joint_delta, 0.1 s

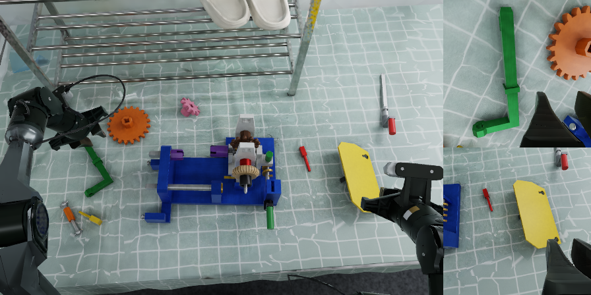R joints -8 43 -42 0 55 0, 204 -333 207, 59 -12 -79, -17 -99 3, 18. L joints 9 107 -85 -18 60 -19, 416 292 97, 17 -19 -97, 47 -85 25, 32. Camera -8 -1 899, 43 -1 -90, -5 -100 -1

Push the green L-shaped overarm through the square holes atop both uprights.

R500500500500500500499 L505527475528530473499
